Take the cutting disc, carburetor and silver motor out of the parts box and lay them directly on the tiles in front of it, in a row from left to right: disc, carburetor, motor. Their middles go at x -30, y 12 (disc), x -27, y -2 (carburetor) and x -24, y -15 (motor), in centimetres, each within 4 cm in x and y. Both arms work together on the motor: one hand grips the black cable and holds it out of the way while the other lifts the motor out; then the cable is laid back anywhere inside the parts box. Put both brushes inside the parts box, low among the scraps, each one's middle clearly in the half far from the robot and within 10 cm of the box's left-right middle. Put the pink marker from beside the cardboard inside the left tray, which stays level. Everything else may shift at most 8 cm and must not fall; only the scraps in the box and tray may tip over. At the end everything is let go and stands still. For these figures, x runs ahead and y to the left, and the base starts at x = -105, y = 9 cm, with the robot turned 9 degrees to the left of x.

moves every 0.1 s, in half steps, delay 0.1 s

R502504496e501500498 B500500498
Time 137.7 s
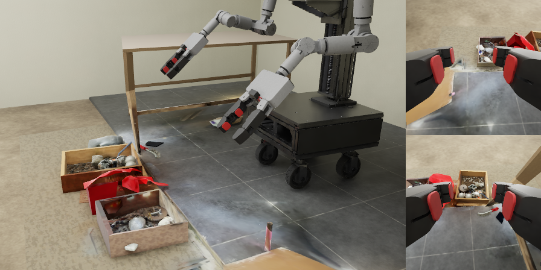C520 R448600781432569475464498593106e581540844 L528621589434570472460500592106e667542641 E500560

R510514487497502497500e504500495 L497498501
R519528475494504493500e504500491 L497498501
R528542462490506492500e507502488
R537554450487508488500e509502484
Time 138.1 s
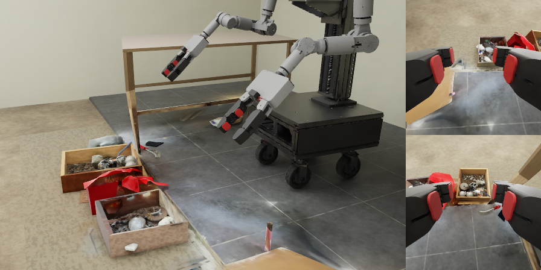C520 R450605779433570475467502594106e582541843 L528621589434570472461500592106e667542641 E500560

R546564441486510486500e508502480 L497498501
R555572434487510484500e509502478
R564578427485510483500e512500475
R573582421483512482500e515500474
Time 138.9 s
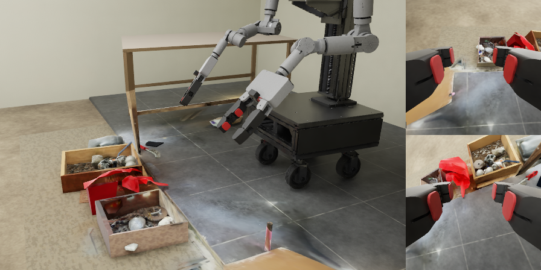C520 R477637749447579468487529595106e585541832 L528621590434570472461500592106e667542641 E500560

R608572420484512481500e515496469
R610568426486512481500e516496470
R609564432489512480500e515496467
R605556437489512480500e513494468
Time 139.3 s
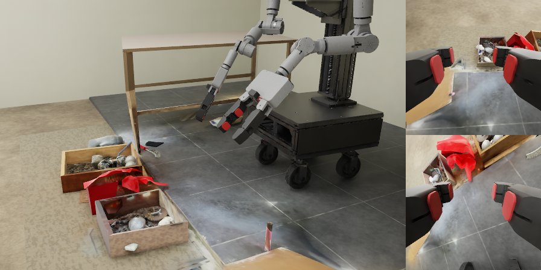C520 R499654734456582465501540592106e588540826 L528621590434570472461500592106e667542641 E500560

R602550444488510482500e516494472
R597544451490508483500e515494474
R590540459493508484500e512494475
R581532466494508487500e511494478
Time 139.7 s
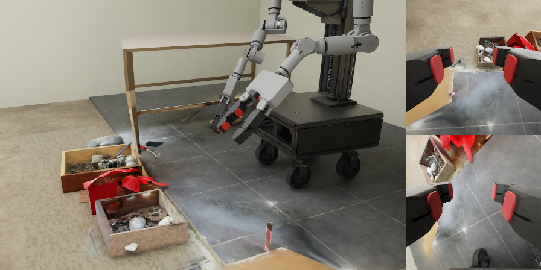C520 R520665724464585462514545588106e590539820 L528621590434570472461500592106e667542641 E500560

R570524472494506489500e511496483
R555518477496504490500e510496487
R540510482497504492500e507496488
R526504489e506498496
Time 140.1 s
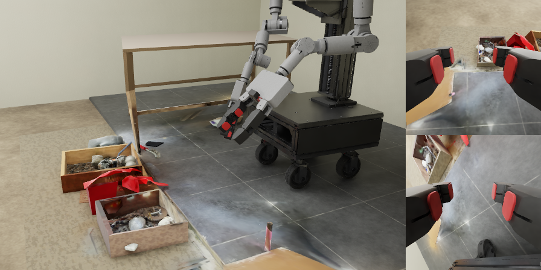C520 R533671719470587461522547586106e592538816 L528621590434570472461500592106e667542641 E500560

R511500494e503500499
R504498495
R504498495
R504498495
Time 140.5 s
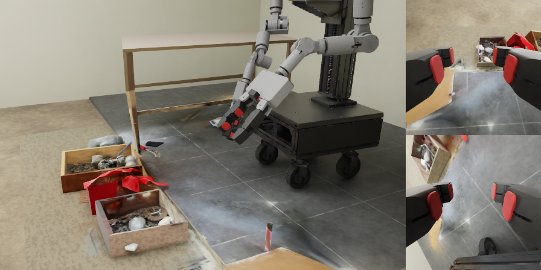C520 R535672719470587460523547585106e592538816 L528621590434570472461500592106e667542641 E500560

R506496496
R506496496
R503498497
hold
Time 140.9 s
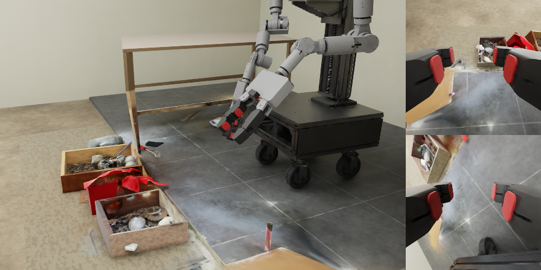C520 R535672718470587460523547585106e592538816 L528621590434570472461500592106e667542641 E500560

hold
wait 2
L499504504e500500500
L495518522504506500500e502500501
L495538545508512501500e506500502
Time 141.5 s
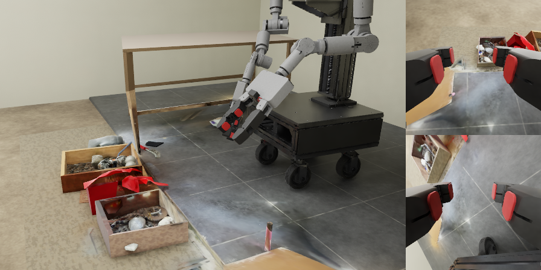C520 R535672718470587460523547585106e592538816 L528622590434570473462500592106e667542641 E500560

L494554564510514502500e509500504
L497564576511514504500e509500504
L502568581515514506500e513500505
L509568579516512509500e513500505
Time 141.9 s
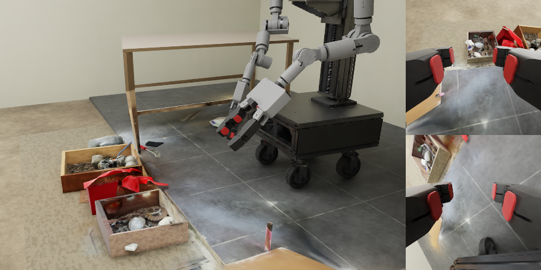C520 R535672718470587460523547585106e592538816 L526634605430570486472491596106e669542642 E500560

L514566568515508510500e515500506
L523564550513502512500e512500507
L535562525511494511500e514500508
L550562499507488509500e517498507
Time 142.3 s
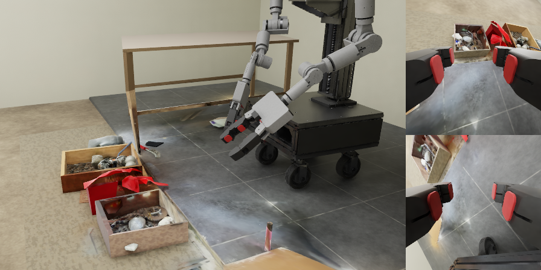C520 R535672718470587460523547585106e592538816 L531649618424565496477480595106e671542643 E500559

L566562470503482508500e517498507
L583560445496476505500e516498509
L603560427491474501500e516498509
L621562415491470496500e516498504
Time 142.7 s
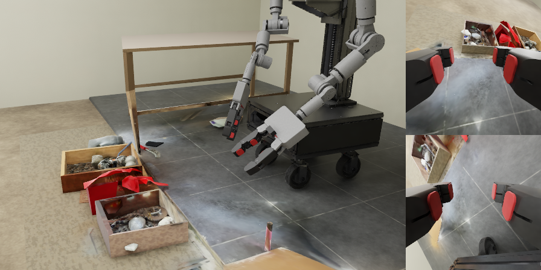C520 R535672718470587460523547585106e592538816 L546662610423562485466479592106e675542645 E500559

L629556410486472492500e513498505
L635548412485474490500e510498506
L628540422483476489500e509498506
L612530435485480490500e506498502
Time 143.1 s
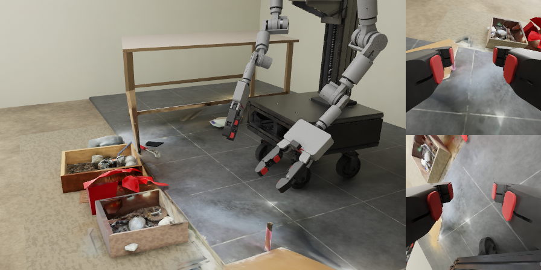C520 R535672718470587460523547585106e592538816 L574674591432563463447491584106e678542646 E500559

L588518453490486492500e507498503
L552508473494492493500e507498503
L519502490e502500501
L503502499
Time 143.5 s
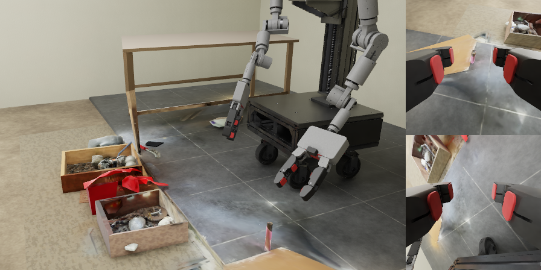C520 R535672718470587460523547585106e592538816 L590678583439564453439500579106e679542646 E500559

hold
hold
hold
hold
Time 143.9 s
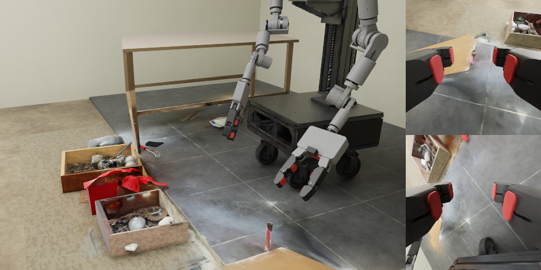C520 R535672718470587460523547585106e593538816 L590678583439564453439501579106e677542646 E500559

L497510497499500504500
L493522495496500505500
L486520492496502505500
R502506501e508536516 L488524493495500507500e425532478
L486520488493500508500
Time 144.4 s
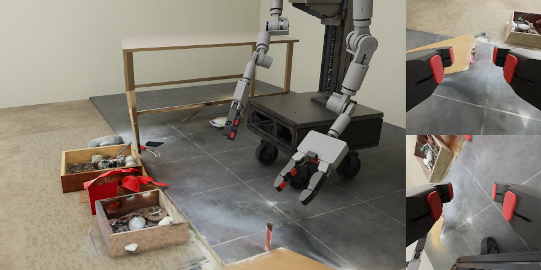C520 R535671716470586459523548585106e593541817 L589682582438562452439500579106e666545641 E500559

R501502503 L489528491495500507500
R502496501 L492532493495500507500
R504492501 L495522496
R506488502 L495522496496500505500
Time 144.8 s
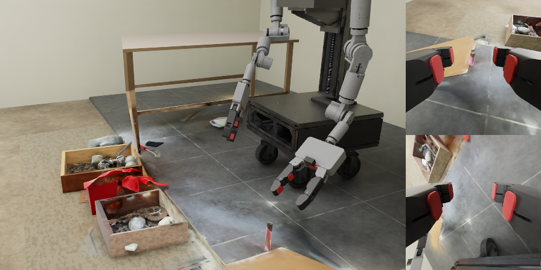C520 R535673716470586459523548585106e595551820 L586687581435558450439500579106e663554641 E500560

R503480499 L493526495496500505500
R504484501 L491530494496500505500
R506486502 L494530493496500505500
R504484501 L493530495496500505500
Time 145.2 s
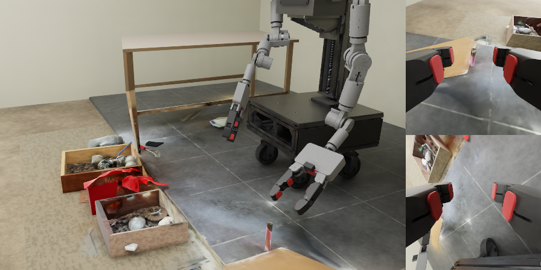C520 R535673716470586460523548585106e597560822 L585692580433554449439500579106e663563641 E500560

R502480501 L493530495496500505500
R503480503 L491530494495500507500e494546493
R504482501 L495520496e496536494
R502480501 L495520496497500503500
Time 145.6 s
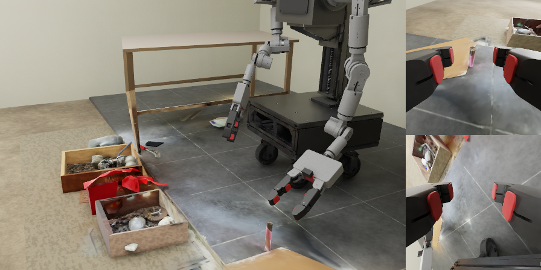C520 R535673716470586459523548585106e598570824 L583697580431550448439500580106e663573641 E500560

R501478503 L494526493496500505500
R501482503 L491530494496500505500
R503486503 L492530493495500507500
R502484501 L491530494495500507500
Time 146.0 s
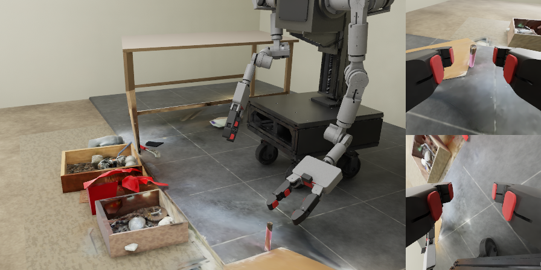C520 R535673717470586460523547585106e599578824 L582702578430547446439500579106e663581640 E500560

R502482501 L493530495495500507500
R502482501 L494528493495500507500
R501482503 L495522496
R501482503 L495520496497500503500
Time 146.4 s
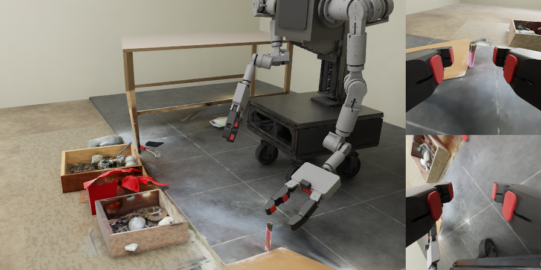C520 R535674718470587460523547585106e600587823 L580707577428542445439500579106e663591640 E500560

R502478501 L495520496497500503500
R502480501 L495520496
R499484502 L497518497499500504500
R499484502e499532487 L497514497496500505500e510536502
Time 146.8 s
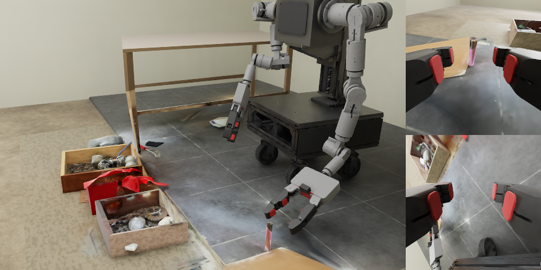C520 R536674718470587460523547585106e600593822 L579710576427540444439500579106e663597640 E500560

R502490501 L494516498
R502488501 L496514499499500502500
R500486500 L497510497e500518500
R500490500 L496512499497500501500
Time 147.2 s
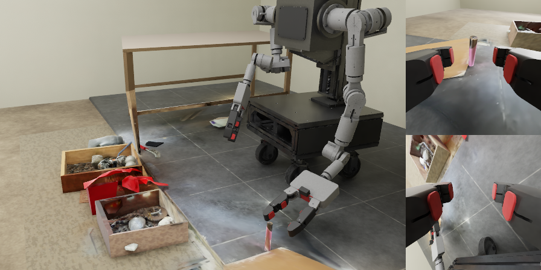C520 R536674718471587460523547585106e600598820 L579713576427538444439500579106e664602640 E500560

R499488502 L496510499497502503500
R500492500 L498510499
R500494500 L501508498
R500492500 L499506497499500502500
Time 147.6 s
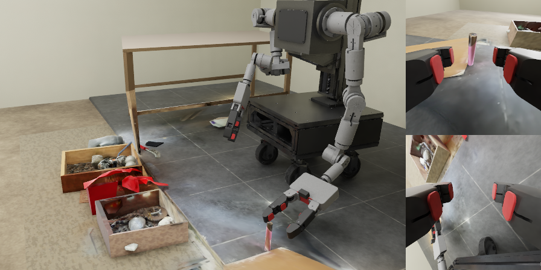C520 R536673718471587460523547585106e600601819 L578715576426537444440500580106e664605640 E500560

R500490500 L496508499
R500494500 L496510499
R502496501 L498508499497500501500
Re498522488 L498508499e501524503
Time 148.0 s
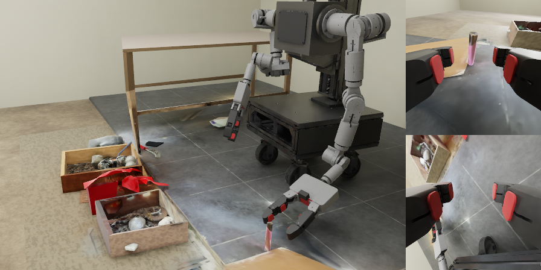C520 R536673718471587460523547585106e600603818 L578716575426536444440500580106e664607640 E500560

L497510497499500504500
R500496500 L498508499
L498510499e496510500
R500492500 L498506499
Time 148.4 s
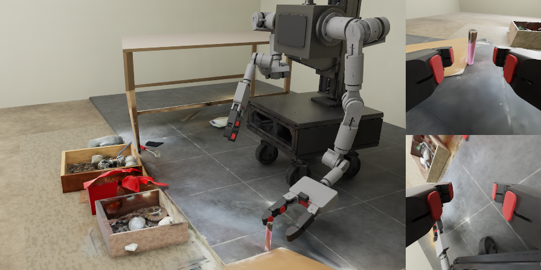C520 R536673718471587460523547585106e600606817 L577718575425534444440499580106e664611640 E500560

R500492500
R500494500
hold
hold
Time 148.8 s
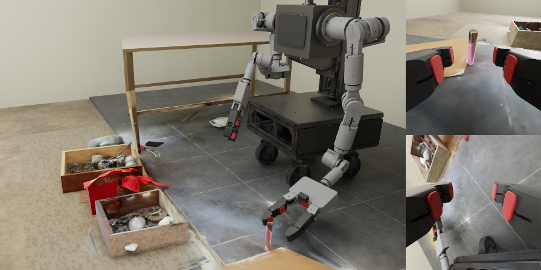C520 R536672718471587460523547585106e600606817 L577717575425534444440500580106e663610640 E500560

hold
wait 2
L497498497504500495500
L497494497509500489500
L497482497515500480500e258426528
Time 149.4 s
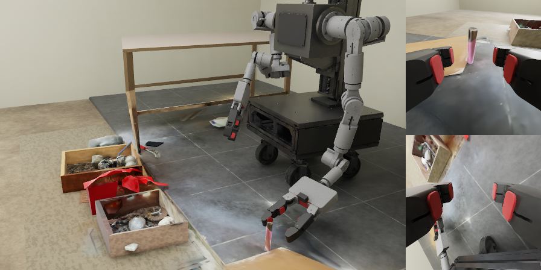C520 R536671717470586459523548585106e599605817 L577718574426537444440500580106e659608640 E500560

Re499510497 L493474497522500472500e212408529
R500510500e499518497 L483458493524502467500e223386518
R500518500 L474438496528502464500e257358503
R500506500 L481436499530502463500e300340493
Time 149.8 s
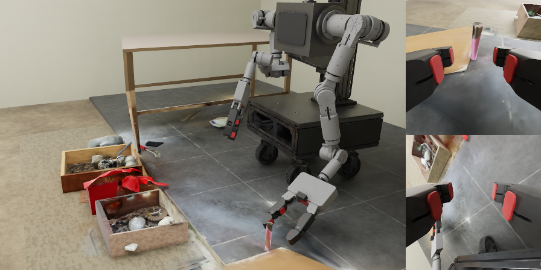C520 R536671717471587460523547585106e599603817 L578719572433553448439500579106e628596642 E500560

L486446498529500464500e351346479
L483464495523500470500e406370471
L486478497521500474500
L490480494521500474500
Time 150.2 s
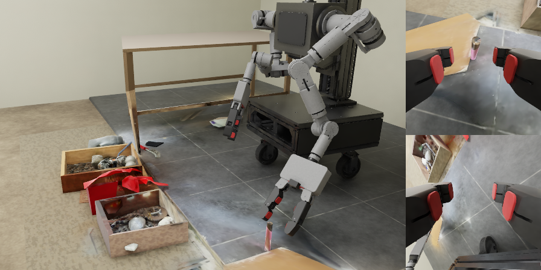C520 R536671717470587460523547585106e599604817 L575710571449577461439500579106e600569638 E500560

L491486496510502485500
L494494498e494478483
Le500492485
hold
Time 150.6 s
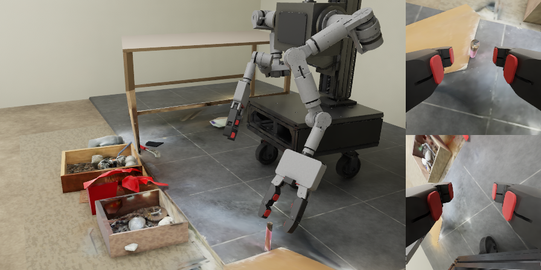C520 R536671717470587460523547585106e600604817 L575708571457584467439500579106e595557634 E500560

hold
hold
hold
hold
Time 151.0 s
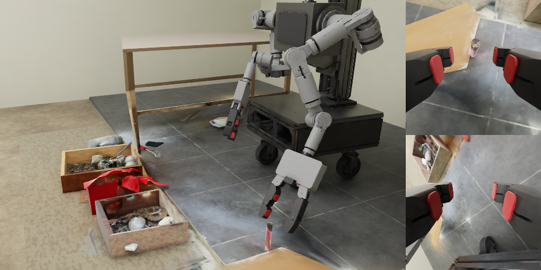C520 R536671717470587460523547585106e600604817 L575708571457584467439500579106e595557634 E500560

L491510494
L484518491
L484520491
L486520488e509502471
L486520488e509502467
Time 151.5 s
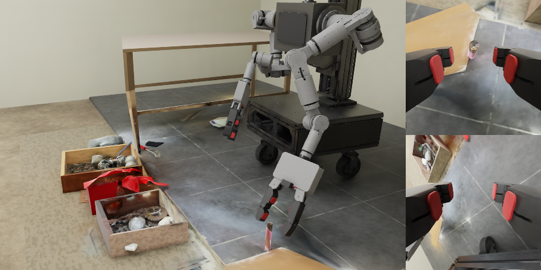C520 R536671717470587460523547585106e600604817 L571711569457584467439500579106e596558632 E500560

L484518485
L490512492
L495512496
L494518493
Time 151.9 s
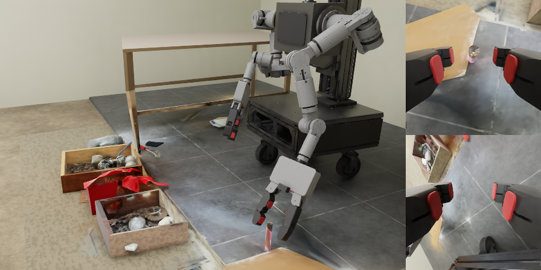C520 R536671717470587460523547585106e600604817 L568714567457584466439500579106e597559628 E500560

L497512497500500500460e507504481
L501504498500498500460e504496484
L499500497500498500460
L498500499500500500460
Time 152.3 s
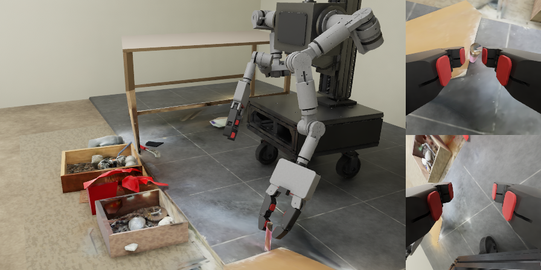C520 R536671717470587460523547585106e600604817 L568716566457584466439501579044e598560626 E500560

L500500500500500500477
hold
hold
hold
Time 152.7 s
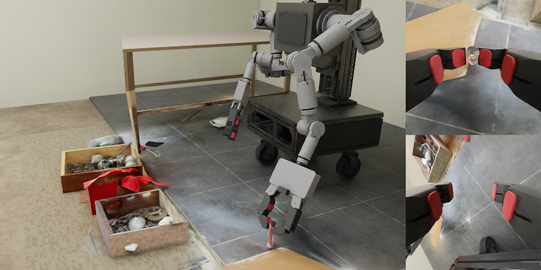C520 R536671717470587460523547585106e600604817 L568716566457584466438500579003e598559626 E500560

L499454497
L499406497
L489392478503502497498
L487398462507506492498
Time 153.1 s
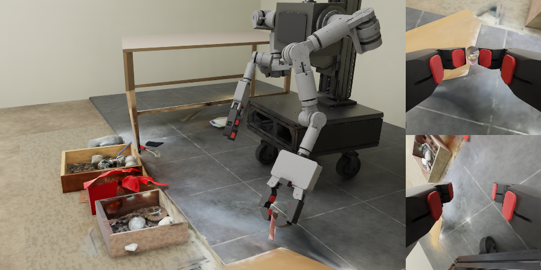C520 R536671717470587460523547585106e600604817 L569704565458585467438500579003e595549626 E500560

L486400449508506490498
L488404444509506488498
L491408442508508486498
L492408445508510486498
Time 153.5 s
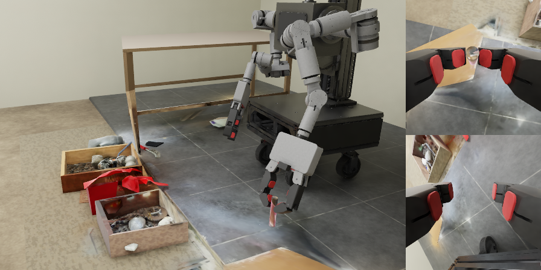C520 R536671717470587460523547585106e600604817 L566683553463589473441500581003e593530623 E500560

L494410446510508487498
L496412447510508485498
L501452470506504491498e503502488
L504490495e499508502
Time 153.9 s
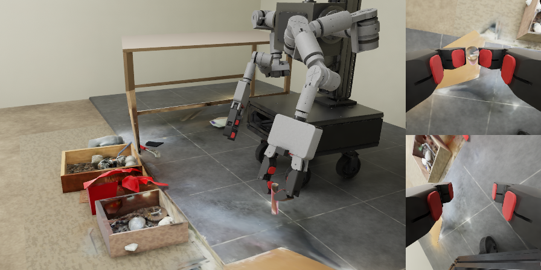C520 R536671717470587460523547585106e600604817 L564664541470593480445500584003e592526624 E500560

L503504503
hold
hold
hold
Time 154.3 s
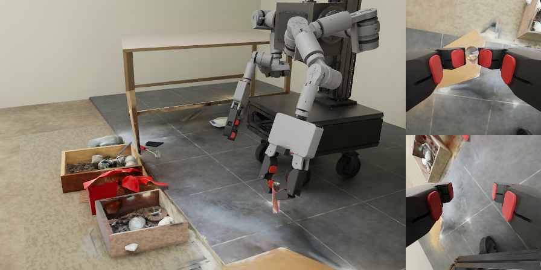C520 R536671717470587460523547585106e599604817 L565664542471594481445500584003e591527624 E500560

B505500496
B510499493
B515499489
B518499488
B519498487
B520498486
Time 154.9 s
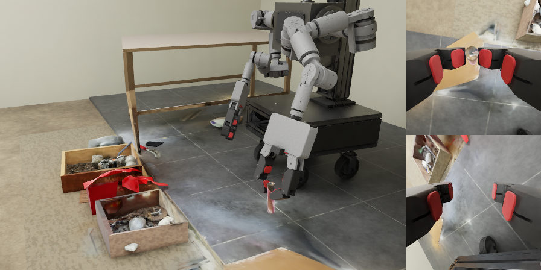C520 R532671718470587460524547585106e598604817 L559664542471594482446500584003e587527623 E500560

B520498486
B520498485
B520498485
B520497485
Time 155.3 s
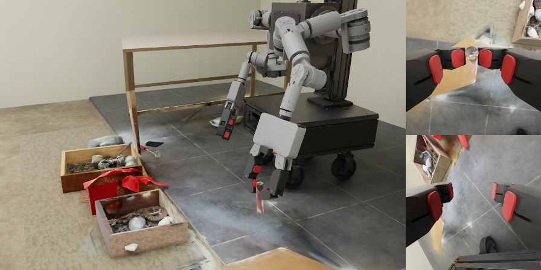C520 R527671719469587461526547584106e595604816 L549664543470594482449500586003e579527623 E500560

B520497486
B520497486
B520497485
B520497485
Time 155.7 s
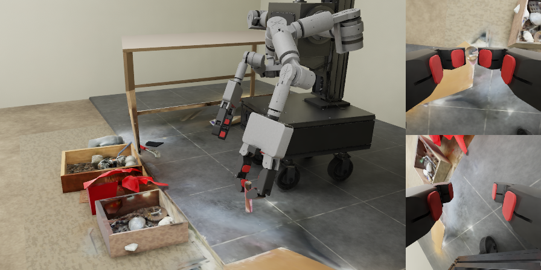C520 R521671720468587462528547583106e592604816 L539664544470594483451500587003e571527623 E500560

B520497485
B520498486
B520498486
B520498486
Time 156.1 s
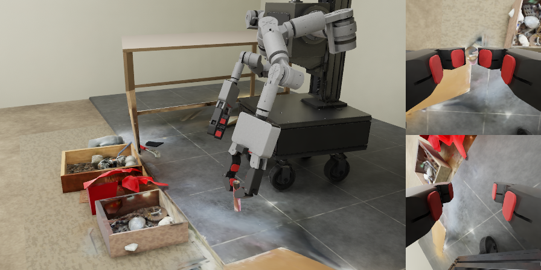C520 R516671722467587463531547583106e588604816 L529664545470594484453500588003e563527624 E500560

B520497485
B520497485
B520497485
B520497485
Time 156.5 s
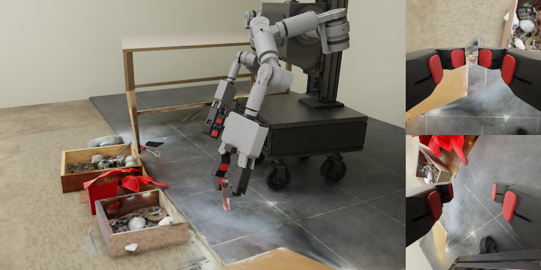C520 R510671724466587463533547582106e585604816 L519664546469594485455500589003e555527624 E500560

B520498486
B520498486
B520498486
B520497485
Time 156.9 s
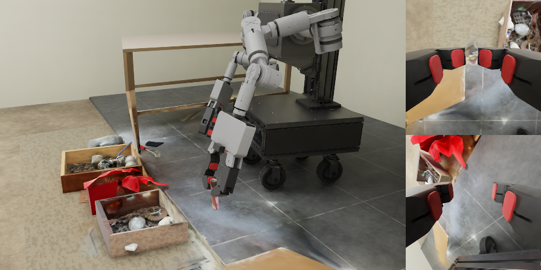C520 R505671726465587464535547581106e582604816 L509664548469594486458500591003e547527625 E500560

B520497485
B520497485
B520498486
B520498486
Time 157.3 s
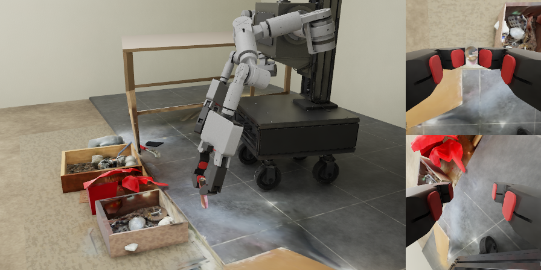C520 R500671728464587465537547580106e579604816 L499664550468594486460500592003e539527626 E500560

B520498485
B520497485
B520497485
B520497486
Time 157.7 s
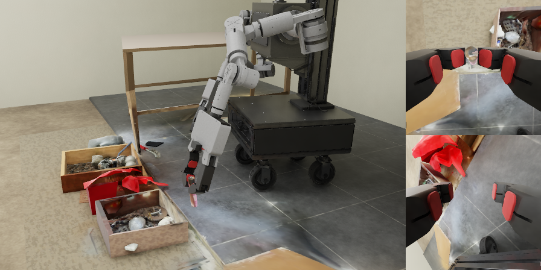C520 R495671730463587466539547579106e576604816 L489664552468594487462500593003e531527627 E500560

B520498486
B520498485
B520498485
B520498485
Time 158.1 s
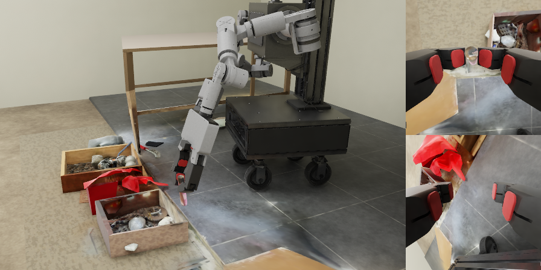C520 R489671732462587467541547578106e573604816 L480664555468594488465500594003e523527629 E500560

B520497485
B520497486
B520497486
B520498486
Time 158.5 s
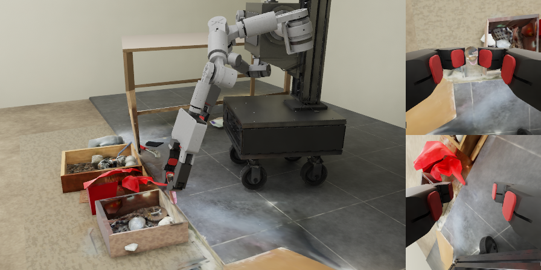C520 R484671735461587468543547577106e570604817 L470664558468594489467500594003e516527631 E500560

B520498486
B520498485
B520498485
B520498485
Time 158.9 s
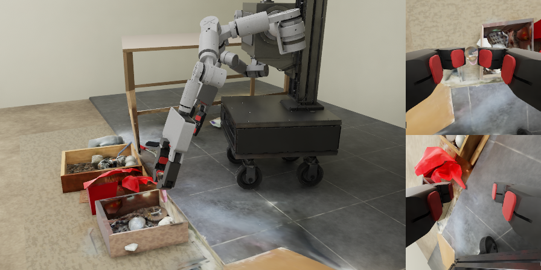C520 R479671738461587469545547576106e567604817 L461664561467594490469500595003e508527632 E500560

B520498485
B520497486
B520497486
B520497486
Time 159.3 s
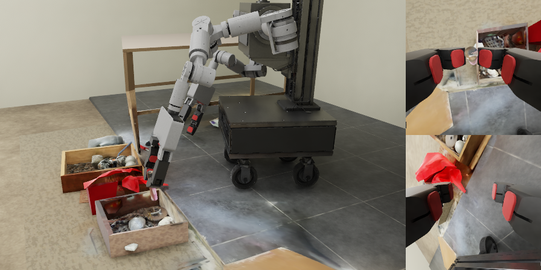C520 R474671740460587470547547575106e564604817 L451664564467594490472500596003e500527634 E500560

B520498486
B520498485
B520498485
B521498485
